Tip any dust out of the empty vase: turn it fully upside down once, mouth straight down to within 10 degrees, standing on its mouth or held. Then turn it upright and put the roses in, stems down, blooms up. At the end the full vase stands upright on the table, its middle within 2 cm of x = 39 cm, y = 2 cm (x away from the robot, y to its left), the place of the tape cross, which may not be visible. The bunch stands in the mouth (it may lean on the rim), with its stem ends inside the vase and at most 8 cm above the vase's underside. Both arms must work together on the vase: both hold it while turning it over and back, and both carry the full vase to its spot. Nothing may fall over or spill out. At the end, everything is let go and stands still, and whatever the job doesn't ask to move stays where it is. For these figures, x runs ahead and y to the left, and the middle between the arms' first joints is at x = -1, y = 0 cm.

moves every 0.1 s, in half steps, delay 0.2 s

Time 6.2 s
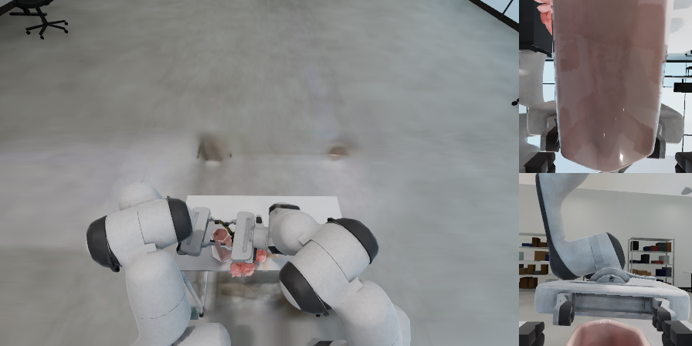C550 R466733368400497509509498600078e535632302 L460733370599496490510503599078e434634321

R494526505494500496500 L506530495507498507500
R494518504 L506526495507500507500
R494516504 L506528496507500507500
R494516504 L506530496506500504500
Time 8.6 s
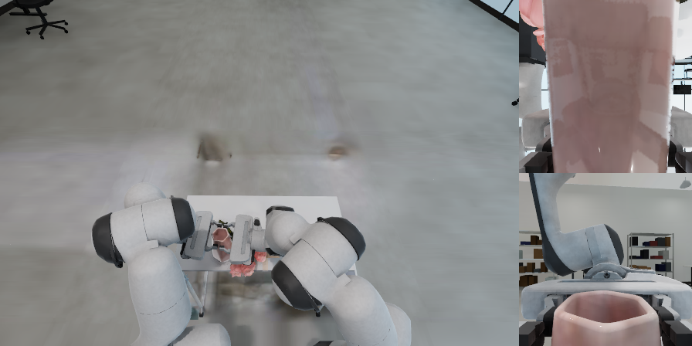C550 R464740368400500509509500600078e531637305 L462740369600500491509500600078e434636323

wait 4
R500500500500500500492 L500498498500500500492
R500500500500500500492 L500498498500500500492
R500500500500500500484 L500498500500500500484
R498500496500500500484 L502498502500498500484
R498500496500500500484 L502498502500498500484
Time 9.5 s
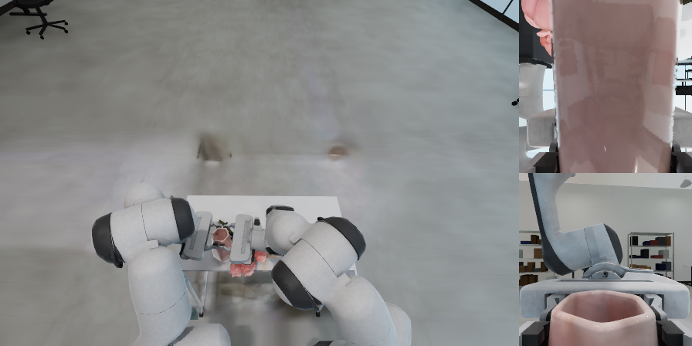C550 R464740369400500509509500600068e531637305 L462740368600500490510500600067e434636323

R498500496500500500492 L502498502500498500492
R498500496500500500492 L502498502500498500492
R496492498500500500492 L500490502500498500492
R494482498 L498480502
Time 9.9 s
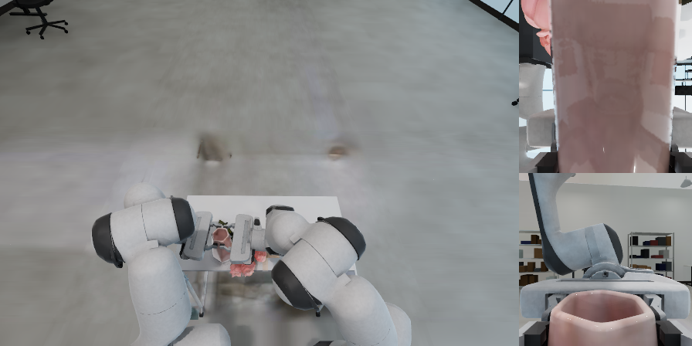C550 R464740369400500509509500600066e531637305 L462740369600500490510500600066e434636323

R488462497 L490460501
R480440496 L484438501
R478412496 L480410500
R478392494 L480390500
R485384493 L488382497
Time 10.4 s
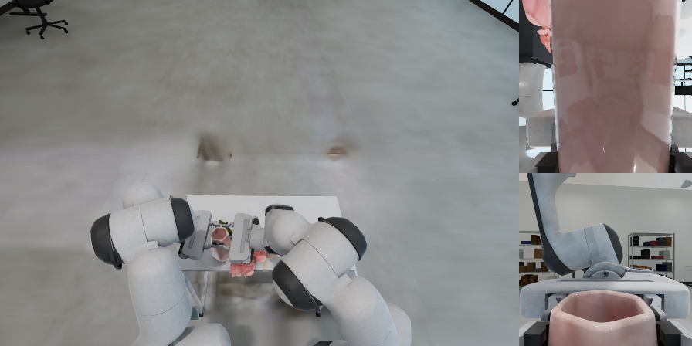C550 R463738369400500509509500600066e532635304 L460738369600500490510500600066e434635322

R493384489 L494382496
R499404486 L501402492
R503424482 L505422488
R505452482 L507450487
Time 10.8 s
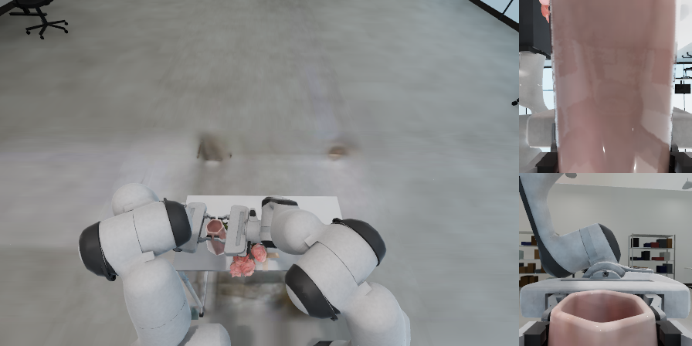C550 R460724371400500509509499600066e537629299 L457725370600501491509499600066e435629314

R505470482 L507468489
R503482484 L507480491
R503486486 L505484490
R501486486 L505482492
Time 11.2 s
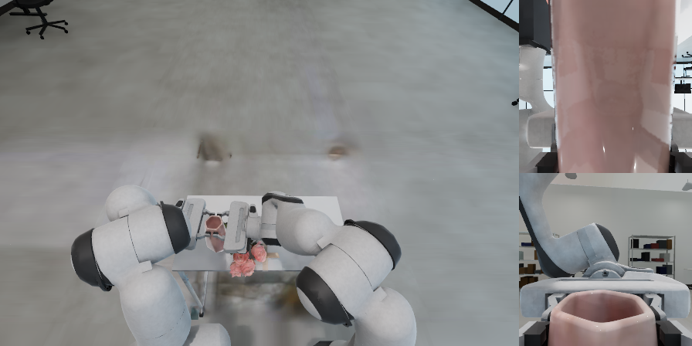C550 R460718370400500509509499600066e542625296 L458719370600501491509499600066e436625309

R501484488 L504482494
R501484490 L504482494
R501486492 L502484496
R500490494 L502488500
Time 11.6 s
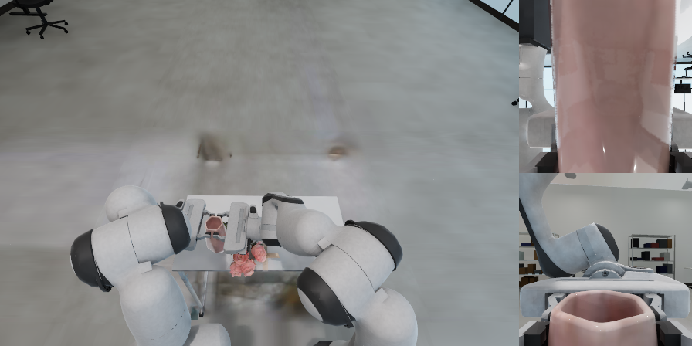C550 R460718369400501509509500600066e542625296 L458718369600501491509500600066e436625309

R500496496 L502492502
L502498504
L502500506
L502500506
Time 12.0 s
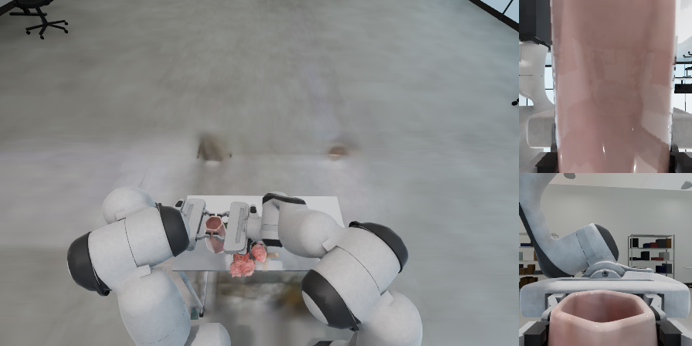C550 R460716369400501509509500600066e544624294 L458717368600501490510500600066e436624307

L502500506
L502500506
L502500506
L502502506
L502500506
L502500506
L502500506
R498504500486500503490 L502502506486498501490
R498504500472500504490 L502502506472498502490
R498504500443500505490 L500502506444498503490
R498504500421500508490 L500502506421498506490
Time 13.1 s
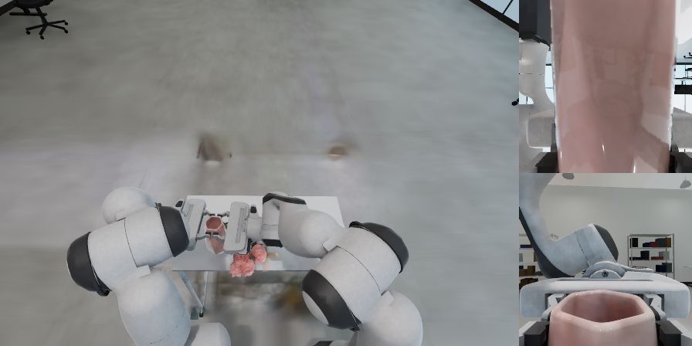C550 R460716368400501509509504599066e544624294 L458716368600501490510504599066e436624307

R498504500395500512490 L500500506393498509490
R498504500375500512490 L500500506375498512490
R498504500361500513490 L499502508361498513490
R496504500352500514490 L499502508352498514490
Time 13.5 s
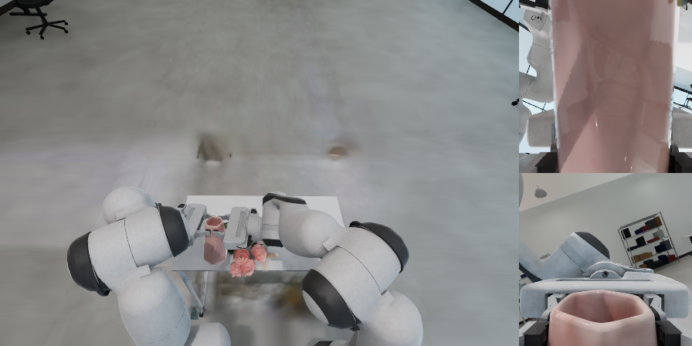C550 R461716369400500509508544589066e544624294 L458716368600500490509544589066e436624307

R496504498348500514490 L499502508348500514490
R494504498346498514490 L498502506346500516490
R494502496344498514490 L498502506350502516490
R494502496389498509490 L498502506389502511490
